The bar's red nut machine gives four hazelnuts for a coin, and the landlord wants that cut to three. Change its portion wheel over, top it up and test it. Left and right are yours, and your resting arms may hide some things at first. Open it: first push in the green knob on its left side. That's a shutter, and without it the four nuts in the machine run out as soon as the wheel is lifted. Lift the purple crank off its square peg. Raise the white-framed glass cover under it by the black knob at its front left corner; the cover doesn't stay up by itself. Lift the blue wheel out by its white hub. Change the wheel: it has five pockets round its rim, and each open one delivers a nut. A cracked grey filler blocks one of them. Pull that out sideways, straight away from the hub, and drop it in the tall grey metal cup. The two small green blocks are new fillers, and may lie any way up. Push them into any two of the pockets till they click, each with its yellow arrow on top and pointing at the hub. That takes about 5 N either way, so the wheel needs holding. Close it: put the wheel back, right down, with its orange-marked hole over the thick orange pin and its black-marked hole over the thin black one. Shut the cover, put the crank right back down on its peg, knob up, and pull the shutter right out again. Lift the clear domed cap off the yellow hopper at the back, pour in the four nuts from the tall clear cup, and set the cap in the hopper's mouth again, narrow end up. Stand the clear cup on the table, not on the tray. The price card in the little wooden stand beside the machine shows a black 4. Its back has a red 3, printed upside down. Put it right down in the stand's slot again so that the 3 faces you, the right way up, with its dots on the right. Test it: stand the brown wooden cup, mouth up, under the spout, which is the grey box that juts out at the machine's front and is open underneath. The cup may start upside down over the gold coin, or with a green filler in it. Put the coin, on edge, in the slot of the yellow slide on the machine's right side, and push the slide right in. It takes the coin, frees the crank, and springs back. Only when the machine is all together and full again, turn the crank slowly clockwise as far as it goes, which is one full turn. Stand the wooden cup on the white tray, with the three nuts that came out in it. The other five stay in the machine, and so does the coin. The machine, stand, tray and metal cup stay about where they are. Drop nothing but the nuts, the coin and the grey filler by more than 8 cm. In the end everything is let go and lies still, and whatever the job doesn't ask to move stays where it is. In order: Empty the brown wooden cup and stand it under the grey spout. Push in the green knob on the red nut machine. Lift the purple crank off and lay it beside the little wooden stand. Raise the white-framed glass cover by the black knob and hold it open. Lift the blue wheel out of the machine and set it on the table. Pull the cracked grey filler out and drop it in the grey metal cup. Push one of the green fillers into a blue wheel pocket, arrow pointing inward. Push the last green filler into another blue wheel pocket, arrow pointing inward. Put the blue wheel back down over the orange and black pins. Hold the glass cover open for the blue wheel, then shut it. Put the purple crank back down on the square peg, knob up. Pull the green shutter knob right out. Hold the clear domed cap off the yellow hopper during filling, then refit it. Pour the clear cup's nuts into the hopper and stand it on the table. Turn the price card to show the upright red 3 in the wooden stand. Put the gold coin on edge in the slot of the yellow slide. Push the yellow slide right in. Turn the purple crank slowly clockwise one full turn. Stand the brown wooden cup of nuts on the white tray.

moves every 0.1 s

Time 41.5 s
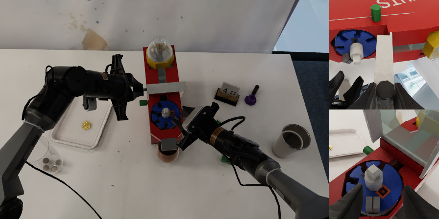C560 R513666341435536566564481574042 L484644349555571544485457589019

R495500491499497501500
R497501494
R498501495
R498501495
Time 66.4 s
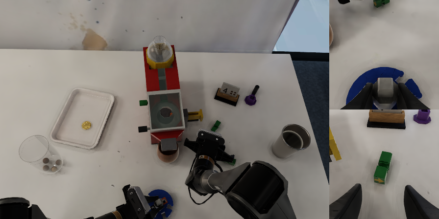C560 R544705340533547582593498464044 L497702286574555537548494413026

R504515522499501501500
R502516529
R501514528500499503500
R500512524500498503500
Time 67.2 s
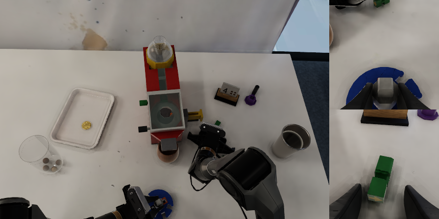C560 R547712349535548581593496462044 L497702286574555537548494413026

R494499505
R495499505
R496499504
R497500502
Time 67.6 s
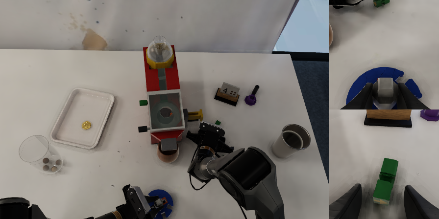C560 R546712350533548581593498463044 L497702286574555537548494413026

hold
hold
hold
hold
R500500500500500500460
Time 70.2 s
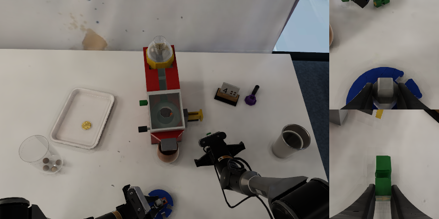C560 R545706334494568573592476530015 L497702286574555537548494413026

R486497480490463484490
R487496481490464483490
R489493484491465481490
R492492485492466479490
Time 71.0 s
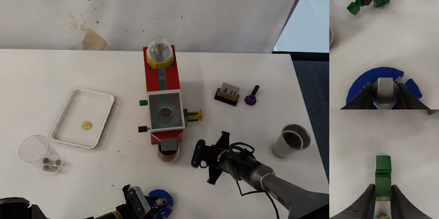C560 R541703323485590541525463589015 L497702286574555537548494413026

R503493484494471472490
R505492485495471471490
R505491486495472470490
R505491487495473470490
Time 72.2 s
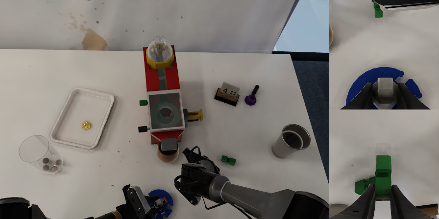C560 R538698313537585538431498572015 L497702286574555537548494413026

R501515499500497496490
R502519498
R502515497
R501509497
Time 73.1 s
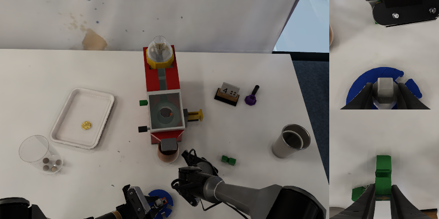C560 R538702313538584539430499571015 L497702286574555537548494413026

R501503497
R502502497
R502502498
R501502498
R501502498499501499529
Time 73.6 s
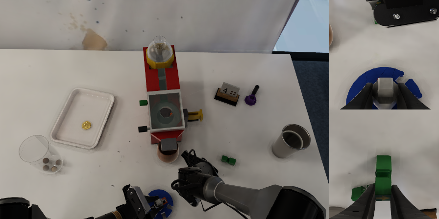C560 R538702313538584539429499571018 L497702286574555537548494413026

R501502498499501499529
R501502498499501500522
hold
R499498501
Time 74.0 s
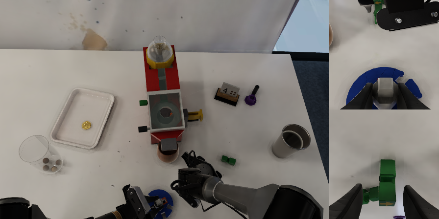C560 R539703312539584538430501571042 L497702286574555537548494413026

R499497501
R499497501
R495484496
R490471491
R490468491503503506500
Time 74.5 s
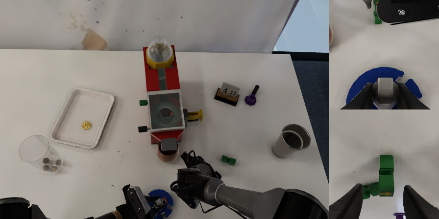C560 R537699310538584538431498572042 L497702286574555537548494413026

R493472494505505511500
R498482501508509520500
R501489506511513526500
R502495510512515532500
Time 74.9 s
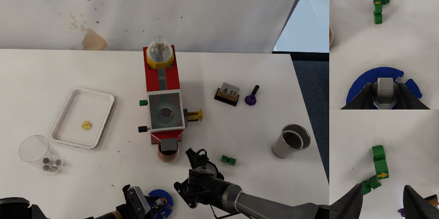C560 R537693310527587542438482577042 L497702286574555537548494413026

R501497514514516535500
R501496516514515536500
R500495517513515537500
R499495514510514538500
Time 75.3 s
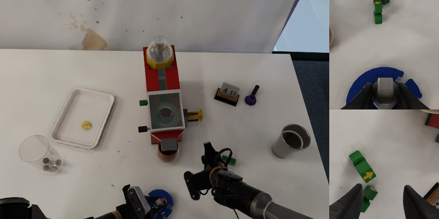C560 R539693313502585552468451581042 L497702286574555537548494413026

R498495511508514538500
R498495506505513538500
R498495502502513538500
R498496497498513538500
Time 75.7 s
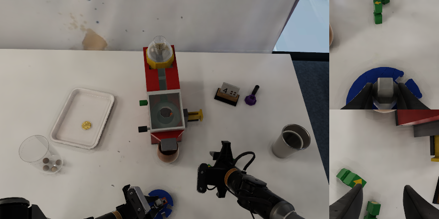C560 R540693315475576560511440580042 L497702286574555537548494413026

R499497493495513538500
R500498488491513538500
R500499484488512537500
R502501481485512535500
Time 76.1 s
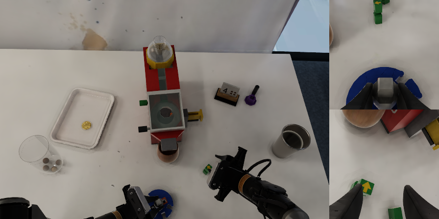C560 R542694312458568560542456579042 L497702286574555537548494413026

R505501481483514533500
R505502482483512528500
R505504483484510523500
R503504486488507517500
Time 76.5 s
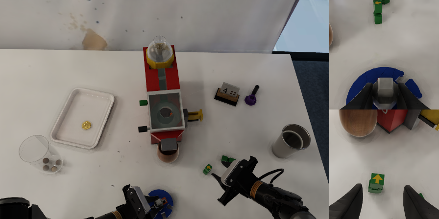C560 R545694307446561558567489574042 L497702286574555537548494413026

R502504490491505512500
R500503493494502507500
R499502495497500504500
R498501496
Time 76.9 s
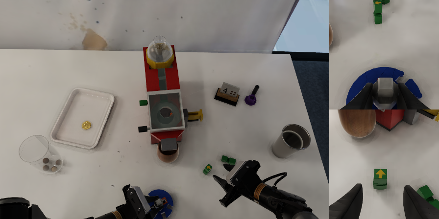C560 R546695306444560557570498571042 L497702286574555537548494413026

R497501497
R497501497
R497501497
R498501498
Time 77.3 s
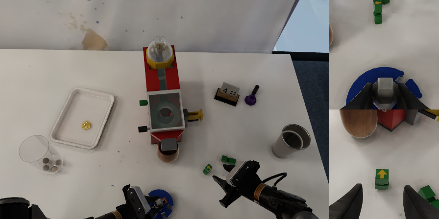C560 R545695305443560556570499572042 L497702286574555537548494413026

R499501498
hold
hold
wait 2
R495507506
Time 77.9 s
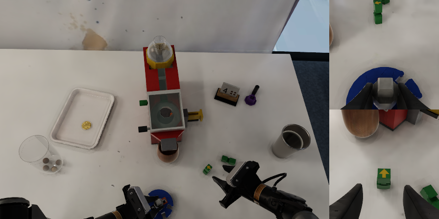C560 R545695305442560556569499572042 L497702286574555537548494413026

R490514511
R487519517501502500500
R488522520501504499500
R490520519501503498500
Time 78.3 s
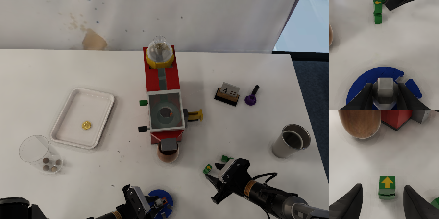C560 R540702309442560555569502572042 L497702286574555537548494413026

R491516516501503498500
R494507512
R497500510503501500500
R499496509503500500500
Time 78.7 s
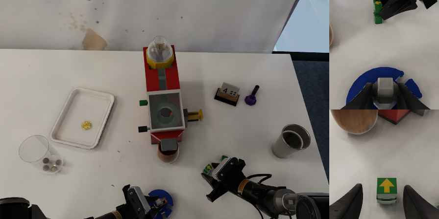C560 R538706310443561555571502571042 L497702286574555537548494413026

R499496507
R499496507
R499497506
R499498504
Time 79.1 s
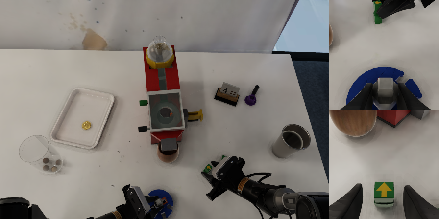C560 R538705311443561556570501571042 L497702286574555537548494413026

R500498503
R500499502
hold
hold
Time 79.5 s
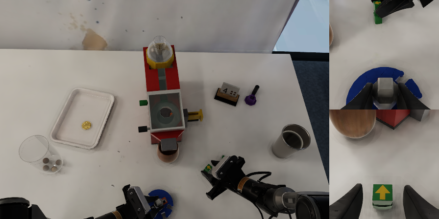C560 R538705312443560556570500571042 L497702286574555537548494413026

hold
R500500500500500500460
R500500500500500500460
R500500500500501500471
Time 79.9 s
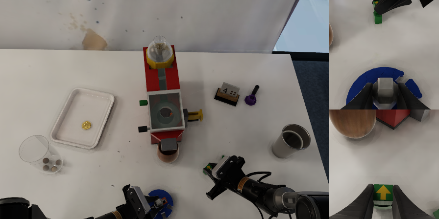C560 R538705312443560556570500571018 L497702286574555537548494413026

R500500500500500500482
R500500500500500500482
R500500499500500500482
R499486499
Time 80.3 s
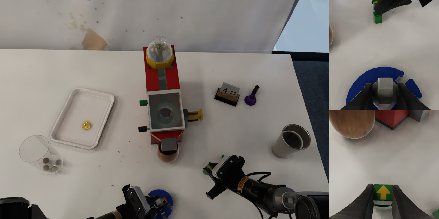C560 R538704312443560557571500571018 L497702286574555537548494413026

R499472498
R496472492499497500490
R492480486498494498490
R486494476499490497490
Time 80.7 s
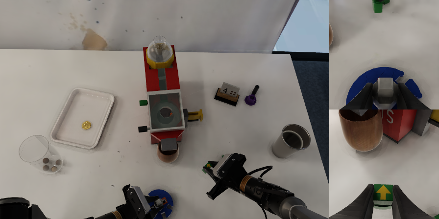C560 R536696311441559555569501573018 L497702286574555537548494413026

R482502470499487497490
R477507460500482497490
R473510451499479498490
R471509446500476499490
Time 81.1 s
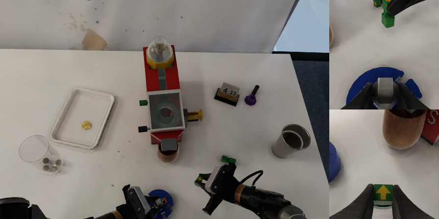C560 R528697298432561542552500585018 L497702286574555537548494413026

R471508446500475499490
R476506451500477500490
R480505456500479500490
R484506467500484500490
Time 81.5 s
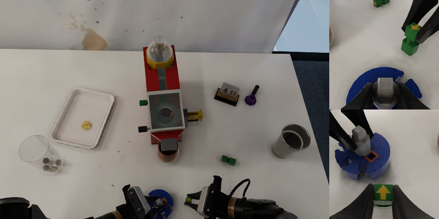C560 R520699286424560525532500595018 L497702286574555537548494413026

R486507475500488500490
R486512486499494500490
R486515495
R491511499
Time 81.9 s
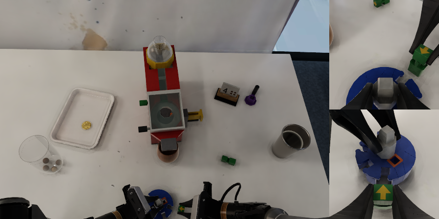C560 R514702280422560517521500598018 L497702286574555537548494413026

R497506500
R500502499
R501502497
R501502497
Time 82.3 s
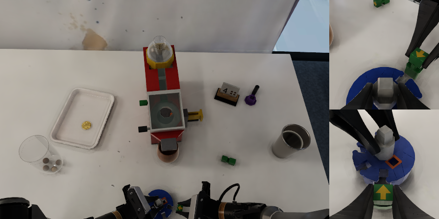C560 R514703281422560517521500598018 L497702286574555537548494413026

R501502497
R501501497
R501501498
hold
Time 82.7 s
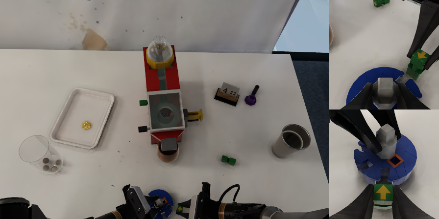C560 R514703280422560517521500598018 L497702286574555537548494413026

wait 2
R498502502500499500490
R495503503
R492503505500498500490
R490501507
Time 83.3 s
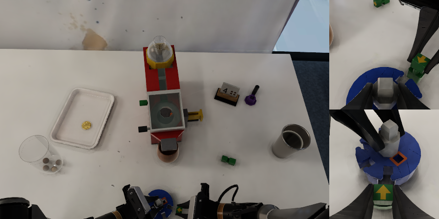C560 R513705280422561515520502598018 L497702286574555537548494413026

R488499507
R489499506
R489499506
R489499507
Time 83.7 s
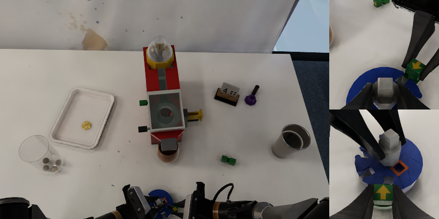C560 R510705280422561514520502598018 L497702287574555537548495413026

R489500508
R488499508
R486499508 L502500500
R485499508 L503500500
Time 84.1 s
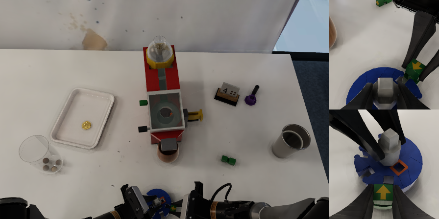C560 R509705281422561515520502598018 L495702287574556538549495413026

R486499507 L504500499
R488498507 L506500498
R489498506 L507500498
R489498506 L507500498
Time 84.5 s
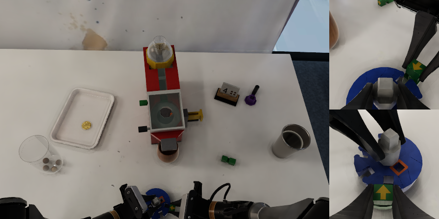C560 R508705281423561516521501598018 L495702287573556539550495413026

R489497506 L507500498
R489497506 L507500498
R489497506 L507500498
R489498506 L507500498
R495498504 L507500498
R502497502501499500490 L507500498
R507498500 L507500498
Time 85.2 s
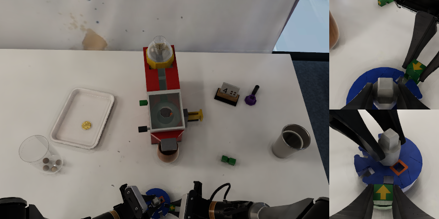C560 R508705281423561516521501598018 L495702287573556539550495413026

R513499497499500499490 L507500497
R511499497 L505500497
R506499497 L502501498
R502499499 L499502499
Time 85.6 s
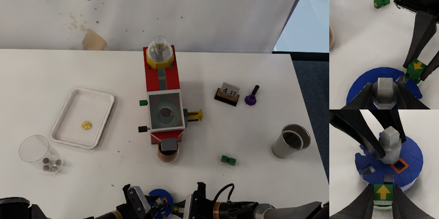C560 R511705280423562515521502598018 L497702287574555538548494413026

hold
hold
hold
hold
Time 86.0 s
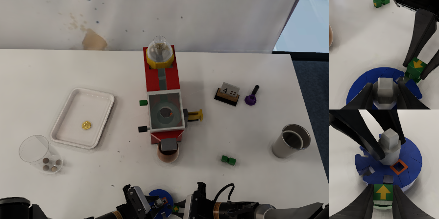C560 R511704280423561515521502598018 L497702287574555538548494413026

hold
hold
hold
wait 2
R506499499
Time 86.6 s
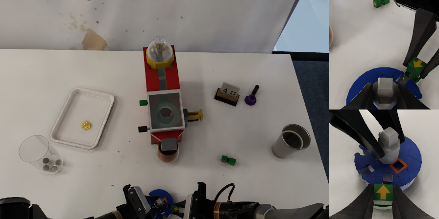C560 R511704280423562515521502598018 L497702287574555538548494413026

R512498497
R510498496
R505499496
R501499498
